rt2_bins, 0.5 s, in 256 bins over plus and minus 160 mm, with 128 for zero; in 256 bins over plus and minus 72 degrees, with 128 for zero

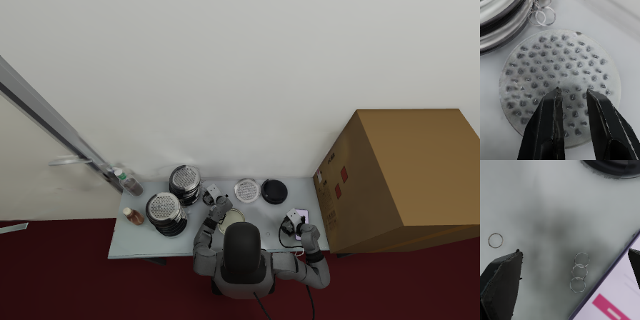R 208 -219 86, 45 34 -82, 60 -80 0, 80. L 359 154 39, 56 39 -73, 63 -78 6, 18. Camera -81 24 1197, 50 0 -87, 1 -100 1

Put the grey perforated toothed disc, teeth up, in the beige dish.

0 128 127 128 128 128 128 0 133 128 123 128 138 168 205
